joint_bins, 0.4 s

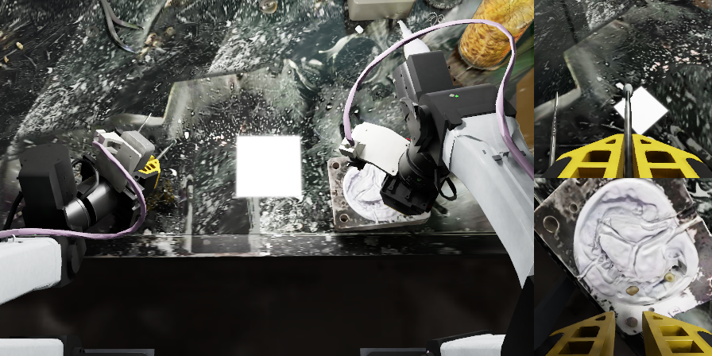R joints 10 88 59 -62 -1 -50, 246 -204 91, -2 2 -100, 87 -49 -2, 18. L joints 1 87 14 34 34 24, 302 160 48, 65 -56 -51, -65 -76 1, 5. Camera 8 -9 861, 32 -1 -95, 0 -100 0

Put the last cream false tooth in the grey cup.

122 138 125 135 120 144 50 128 128 128 128 128 128 0
